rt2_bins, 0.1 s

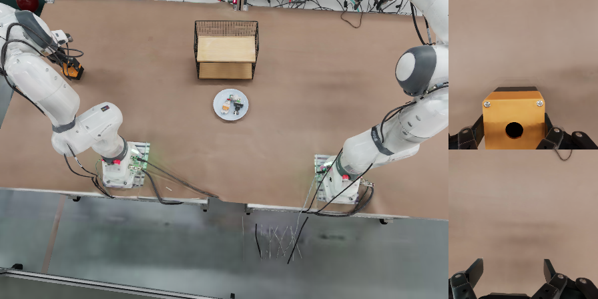R 574 -510 410, -5 -4 -100, 6 -100 4, 83. L 443 873 65, 1 0 -100, -12 -99 0, 72. Camera -315 13 1209, 30 2 -95, 6 -100 0

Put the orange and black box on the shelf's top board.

0 128 128 128 128 128 128 0 129 118 135 128 128 128 156
